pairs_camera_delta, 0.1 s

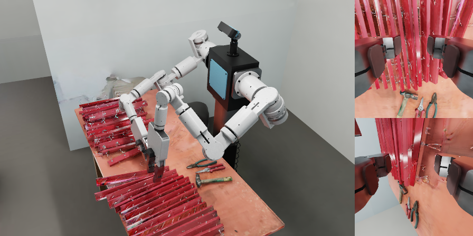R -134 267 1799, 41 86 -30, -23 42 88, 100. L -120 292 1608, -12 85 51, -42 -51 75, 65. Camera 1298, 0 -83 -56

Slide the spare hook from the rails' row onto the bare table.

R: position x=-1 y=-1 z=+2 rotation rx=+0.2 ry=+0.3 rz=+0.0 grip=+1 | L: position x=+0 y=+0 z=+0 rotation rx=+0.0 ry=-0.1 rz=+0.0 grip=+3
